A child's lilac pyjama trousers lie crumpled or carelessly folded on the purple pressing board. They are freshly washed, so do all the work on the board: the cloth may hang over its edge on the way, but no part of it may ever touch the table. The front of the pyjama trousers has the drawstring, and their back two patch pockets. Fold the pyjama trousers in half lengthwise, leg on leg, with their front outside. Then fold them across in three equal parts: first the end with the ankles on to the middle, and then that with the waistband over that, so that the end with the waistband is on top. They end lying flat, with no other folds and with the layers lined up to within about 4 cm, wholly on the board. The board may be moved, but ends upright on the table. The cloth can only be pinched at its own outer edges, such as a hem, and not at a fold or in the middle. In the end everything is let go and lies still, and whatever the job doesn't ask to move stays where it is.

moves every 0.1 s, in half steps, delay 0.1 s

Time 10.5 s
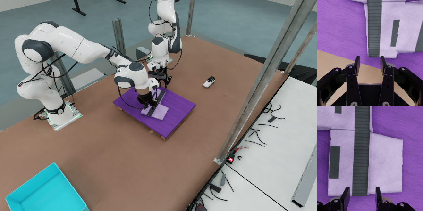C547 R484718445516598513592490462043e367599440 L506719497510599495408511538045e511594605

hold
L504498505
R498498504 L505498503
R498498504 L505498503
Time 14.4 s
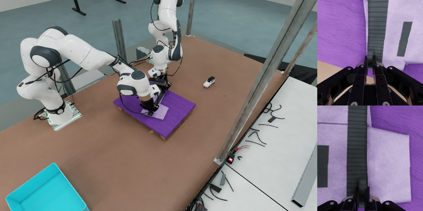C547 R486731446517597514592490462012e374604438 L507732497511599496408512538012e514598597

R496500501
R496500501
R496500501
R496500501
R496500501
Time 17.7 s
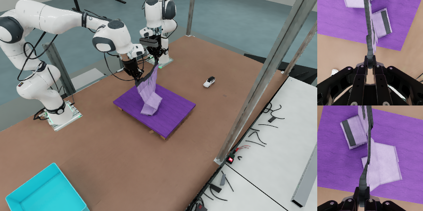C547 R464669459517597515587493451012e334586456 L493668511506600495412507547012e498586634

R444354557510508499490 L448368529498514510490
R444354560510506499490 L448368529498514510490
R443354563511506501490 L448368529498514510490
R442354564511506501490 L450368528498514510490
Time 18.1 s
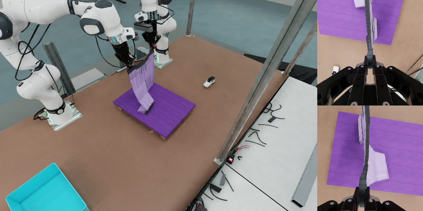C547 R454650466517597516584494446012e322586461 L486649518503600495414505551012e495586642

R443354563511506501490 L450368528498512510490
R442354561511506501490 L450368528498512510490
R441354563511504501490 L449368526496512511490
R436364567513504499490 L444378530496512511490
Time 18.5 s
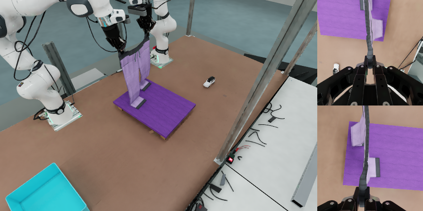C547 R444631474517597517581496442012e315587464 L478630525501600494417504555012e494586645

R432374571513504499490 L438388533498512510490
R429400570510502499490 L435416535498510510490
R427422569510500499490 L432438535499508508490
R433442564508500501490 L435458533499504508490
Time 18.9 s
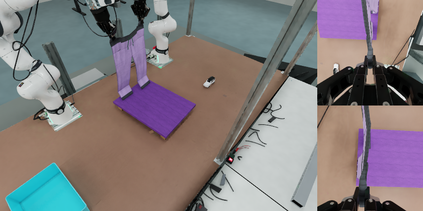C547 R433617483518597519579497438012e309588466 L469615532498600493420502560012e494587646

R453458546508498501490 L453472520500500506490
R460466543507498499490 L461480516500500506490
R465472539508498501490 L467482513498500507490
R466476540508498501490 L468484512498500507490
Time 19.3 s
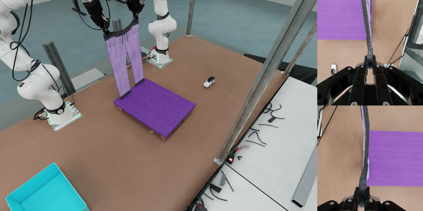C547 R426612489518596519578498437012e304590467 L461612538497600493422502562012e493587648

R466478537507498499490 L472484511498498507490
R471480534507496499490 L475486508
R474482531507496499490 L478488506
R477484528507496499490 L481490503
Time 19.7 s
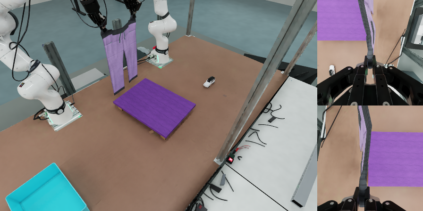C547 R422611492518596520577499437012e301590468 L457610541496600493422501562012e493587650

R478484527507498499490 L481490503
R478484527506498500490 L483490502
R477484528506496500490 L483490502
R481484524504496499490 L489490499
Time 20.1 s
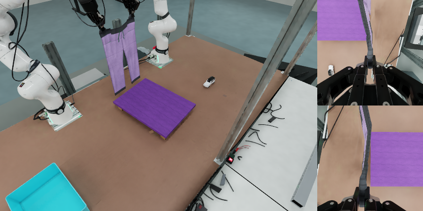C547 R419610494518596520577499436012e299591468 L455610542496600493422501562012e492587651

R486484520506496498490 L492490497
R490486516506496498490 L495490494
R493486517507496499490 L496492493
R495486515507496499490 L495492491
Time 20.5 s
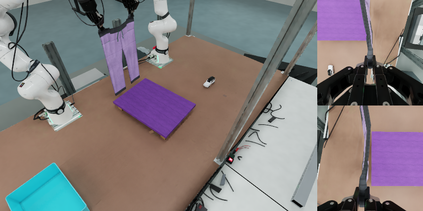C547 R418610495518596520577499436012e298591469 L454610543496600493422501562012e492587651

R495486515507496499490 L495492491
R496486511504496499490 L498492491
R497488505 L499492490
R498488501 L499494490
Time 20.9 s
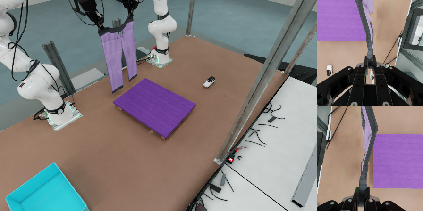C547 R417610497518596522577500437012e298591469 L453609543495600493421500562012e492587651

R500490500 L501496492
R500492497 L499498493
R502496499 L496500493
L496502493
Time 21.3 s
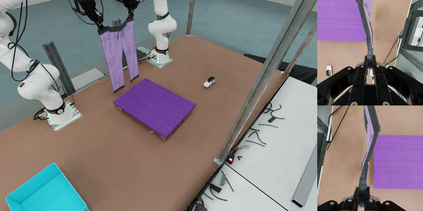C547 R417609497518596523578500437012e298592469 L454609543494600493421500561012e492587651

L496502493
L496502495
L497500497
hold
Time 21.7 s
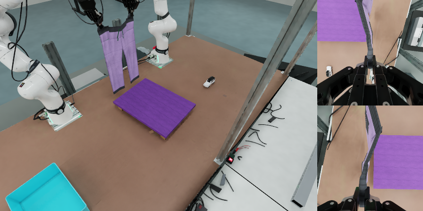C547 R417608497518596523578500438012e298592469 L454609542493600493421499561012e492587650

R504500499
R504500499
hold
hold
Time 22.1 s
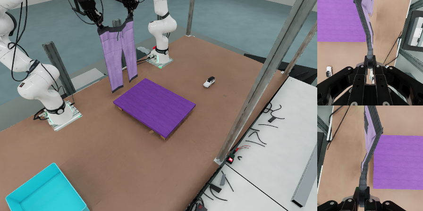C547 R417608497518596523578500438012e298592469 L453609542493599493421499562012e493587650

hold
hold
hold
hold
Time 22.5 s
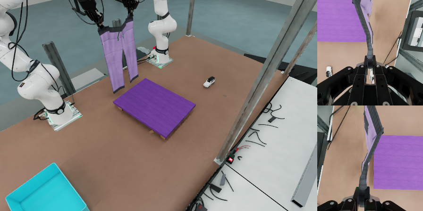C547 R417608497518596523578500438012e298591469 L453609542493599493421499562012e493587650

hold
hold
hold
hold
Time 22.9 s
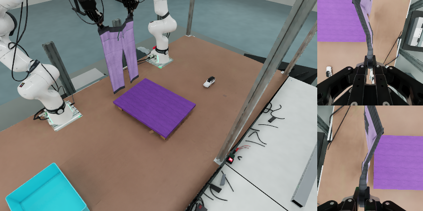C547 R417608497518596523578500438012e299591469 L453609542493599493421499562012e493587650

hold
hold
hold
hold
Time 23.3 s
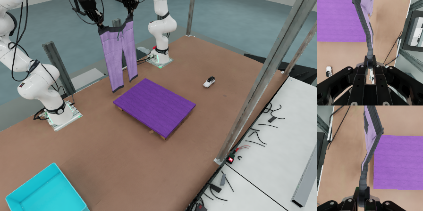C547 R417608497518596523578500438012e299591469 L453609542493599493421499562012e493587650

hold
hold
hold
hold
